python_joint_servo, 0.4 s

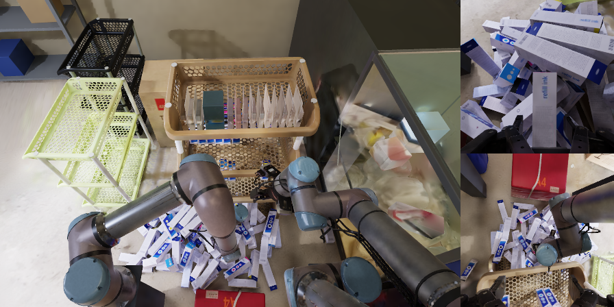R joints 97 -111 145 -133 -76 10, 284 -152 118, 12 25 -96, 0 97 25, 88. L joints 22 -18 104 -152 -81 35, 314 67 -357, -1 43 -90, 97 -23 -12, 61. Camera -114 -22 1028, 56 0 -83, -1 -100 -1
right.servo_j([1.701, -1.935, 2.529, -2.314, -1.334, 0.167])
right.gripper.move(0.088)
left.servo_j([0.379, -0.317, 1.822, -2.647, -1.411, 0.615])
left.gripper.move(0.061)

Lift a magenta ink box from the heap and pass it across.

left.servo_j([0.386, -0.263, 1.806, -2.688, -1.405, 0.620])
left.gripper.move(0.021)
